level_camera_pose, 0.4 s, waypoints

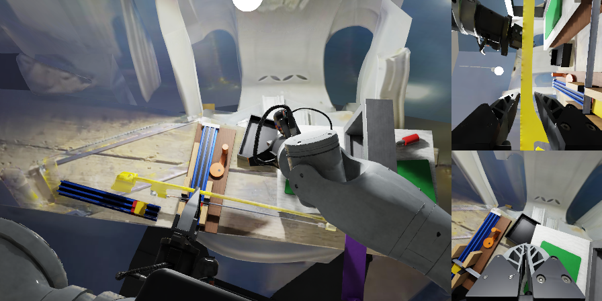R 104 860 267, -12 90 43, 97 0 25, 0. L -55 839 165, 30 2 95, 1 100 -2, 25. Camera 992, 0 96 29, 100 0 0
R526715317488590543597500525000 L486710291530502595501600498025

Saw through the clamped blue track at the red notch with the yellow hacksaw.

L473711294531503595501600496000
